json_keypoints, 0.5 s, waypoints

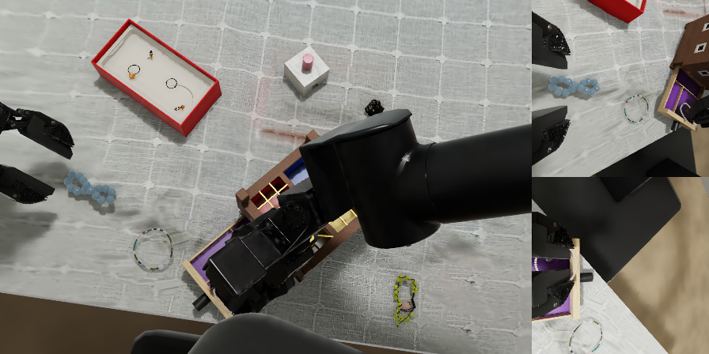R 198 95 57, -43 38 -82, 67 75 0, 14. L 336 368 67, -14 -56 -82, -97 24 0, 47. Camera 154 39 867, 26 4 -97, 14 -99 0
{"right": {"points": [249.2, 48.7, 155.4, 186.3, 82.1, 57.3, 208.9, 107.5, 57.4]}, "left": {"points": [352.2, 434.8, 165.9, 303.1, 376.0, 67.5, 368.7, 360.1, 67.4]}}

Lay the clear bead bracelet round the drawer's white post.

{"right": {"points": [248.9, 48.8, 155.5, 189.1, 85.7, 57.5, 205.4, 104.0, 57.5]}, "left": {"points": [352.1, 434.7, 165.8, 302.4, 376.1, 67.5, 368.9, 359.9, 67.3]}}
